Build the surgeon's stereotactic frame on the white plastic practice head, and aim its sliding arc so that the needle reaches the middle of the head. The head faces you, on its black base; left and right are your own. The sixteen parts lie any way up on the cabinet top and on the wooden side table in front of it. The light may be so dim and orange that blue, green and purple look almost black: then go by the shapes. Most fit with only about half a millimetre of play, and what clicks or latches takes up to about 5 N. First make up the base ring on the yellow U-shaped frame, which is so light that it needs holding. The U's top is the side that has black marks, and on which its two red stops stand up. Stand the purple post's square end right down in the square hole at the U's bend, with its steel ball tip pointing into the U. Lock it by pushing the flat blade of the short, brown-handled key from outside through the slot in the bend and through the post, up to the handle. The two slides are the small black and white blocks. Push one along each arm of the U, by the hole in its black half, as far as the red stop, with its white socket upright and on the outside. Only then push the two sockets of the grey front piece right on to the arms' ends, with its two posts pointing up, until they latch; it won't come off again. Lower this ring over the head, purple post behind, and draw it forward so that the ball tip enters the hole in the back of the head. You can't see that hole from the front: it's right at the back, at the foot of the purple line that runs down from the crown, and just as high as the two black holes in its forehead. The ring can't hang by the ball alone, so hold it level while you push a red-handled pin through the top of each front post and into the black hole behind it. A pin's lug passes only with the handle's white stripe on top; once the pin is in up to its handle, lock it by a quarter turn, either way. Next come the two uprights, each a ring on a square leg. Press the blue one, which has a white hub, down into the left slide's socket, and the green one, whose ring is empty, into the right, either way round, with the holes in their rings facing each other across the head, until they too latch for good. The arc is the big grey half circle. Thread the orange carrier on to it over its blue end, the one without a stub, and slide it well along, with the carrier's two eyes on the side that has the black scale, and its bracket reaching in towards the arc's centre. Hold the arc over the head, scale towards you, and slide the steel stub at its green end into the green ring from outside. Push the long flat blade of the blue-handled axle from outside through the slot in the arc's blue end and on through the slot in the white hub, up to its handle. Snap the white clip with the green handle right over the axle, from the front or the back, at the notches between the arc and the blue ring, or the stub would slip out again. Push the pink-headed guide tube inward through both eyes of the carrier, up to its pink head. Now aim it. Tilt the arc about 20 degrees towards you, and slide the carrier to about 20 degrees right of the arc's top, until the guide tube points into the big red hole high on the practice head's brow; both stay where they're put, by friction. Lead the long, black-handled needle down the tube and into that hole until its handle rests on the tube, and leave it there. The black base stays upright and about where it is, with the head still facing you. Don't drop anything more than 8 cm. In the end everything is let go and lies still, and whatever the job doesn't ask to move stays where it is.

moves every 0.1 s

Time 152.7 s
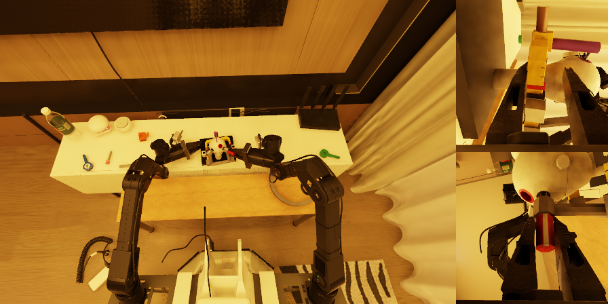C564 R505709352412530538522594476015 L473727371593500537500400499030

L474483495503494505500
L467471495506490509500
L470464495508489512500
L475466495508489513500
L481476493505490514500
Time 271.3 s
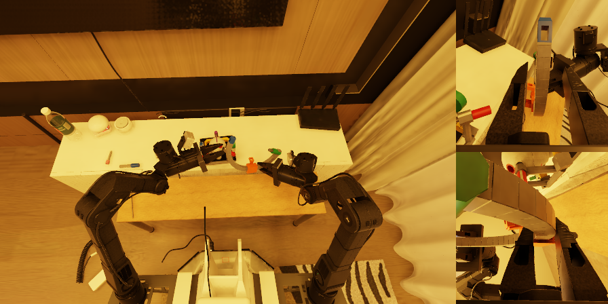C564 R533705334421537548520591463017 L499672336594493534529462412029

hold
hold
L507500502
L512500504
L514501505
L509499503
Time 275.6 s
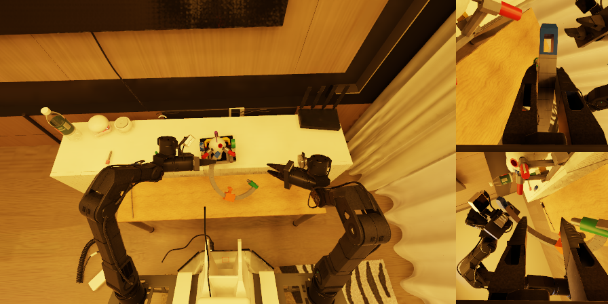C564 R541701330420537548521591464028 L490699335594530517535416458014

L485513495481498502490
L486512494482498502490
L486512494481497502490
L486511493481497502490
L487511493481497502490
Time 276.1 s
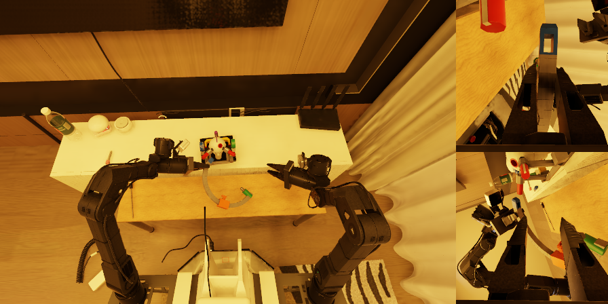C564 R541701330420537548521591464028 L484705332592538510539409488014

R513493495504497496500 L488510494480497501490
R526487491508495491500 L489510494480496501490
R521485497511496488500 L490510494480496501490
R509485505514496488500 L490511492480496501490
R497489507513494488500 L491510493480496502490
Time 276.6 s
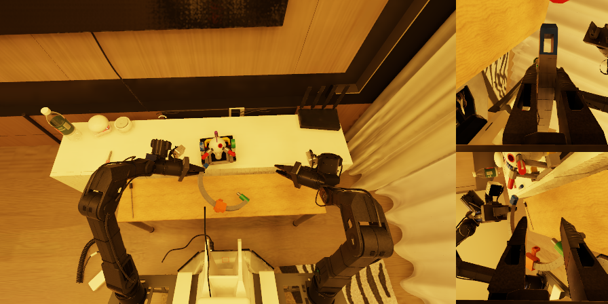C564 R548697327423542547536591479028 L479708329591541504540410518014

R492493507512494488500 L491510493480496502490
R487493507512492489500 L492508493480496501490
R485494507512491489500 L492509493480495501490
R484495507512491489500 L493508494480495501490
R482497506512491489500 L494508494480495502490
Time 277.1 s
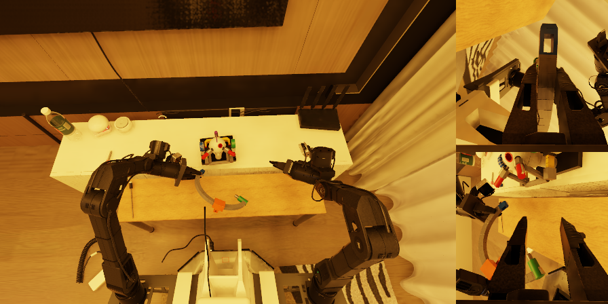C564 R545695331428548549558582505028 L476711326590544497539422549014

R481498505511491489500 L494508494480495502490
R480498504511491489500 L495508494481495502490
R480499504511491489500 L495507494480495502490
R479499503510490489500 L496507494480495501490
R478499502510490488500 L496507495480495501490
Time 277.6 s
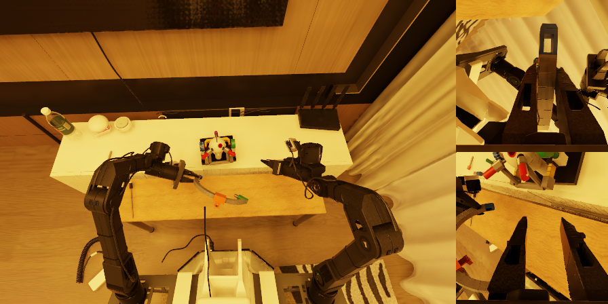C564 R537694334433553551573561532028 L474715323589544490535447577014

R478498502510490489500 L496507495481495502490
R478498500510490489500 L497507495481495502490
R478499500510490489500 L498506495480495502490
R477499498510489489500 L499507496480495503490
R478500497510490489500 L499507496480495503490
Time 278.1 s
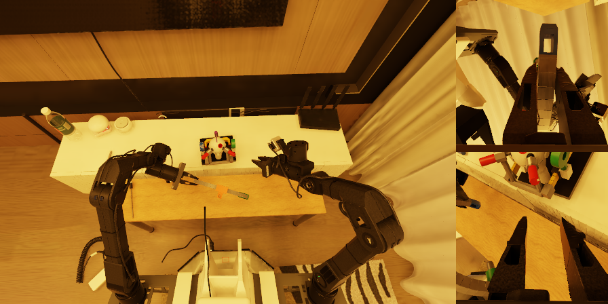C564 R529693335437557552577535554028 L473717321588544483529476593014

R478500496510490489500 L499507496481495503490
R478499496510489488500 L499507495481495503490
R479498495509489488500 L500508496481495503490
R479499494509489489500 L501508496480495503490
R480499493510489489500 L502508496481495504490
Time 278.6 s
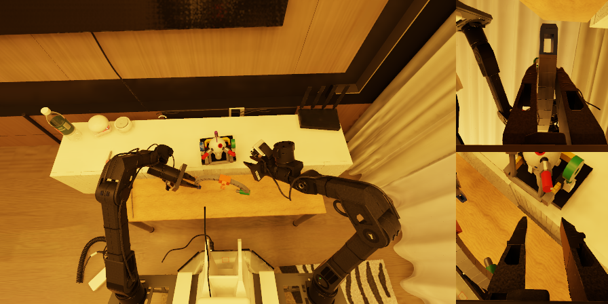C564 R522692334441560554572509569028 L473720320587544478522506597014

R481500493510489488500 L502508496481496504490
R481500492509489488500 L502508496481496504490
R481500491509489488500 L504508496481496504490
R481500491509489488500 L505509495481496505490
R482500490509489488500 L505510495481496505490
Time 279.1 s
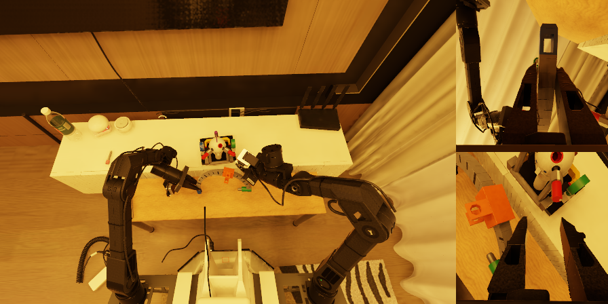C564 R515691331446563556556477580028 L475725319586543471510542590014

R483500490509489488500 L504508495485497504490
R483501489509489488500 L504507496488498503490
R483501489509489488500 L502504497493499502490
R483501489509488488500 L501501498497500501490
R484501490509488488500
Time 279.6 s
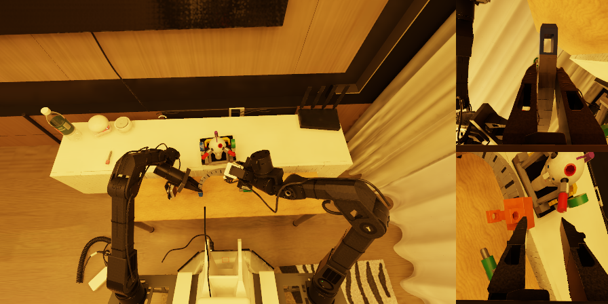C564 R510691327450564558535454582028 L476727318585542468506554584014

R485500490509489488500
R485501490509490488500
R484501489509489488500
R484503489509489488500
R485504489508489488500
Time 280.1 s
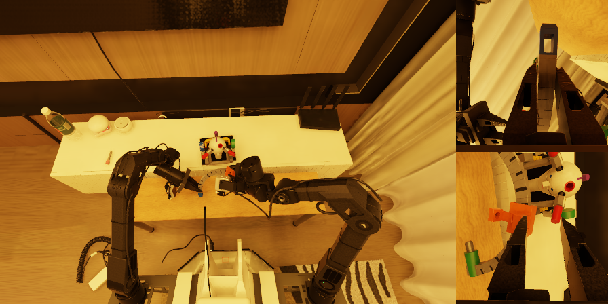C564 R505691324454564561506433574028 L476727317585542467506554584014

R485505490508489487500
R485505490508489487500
R484507491508489487500
R484508493509489487500
R482513497508489487500
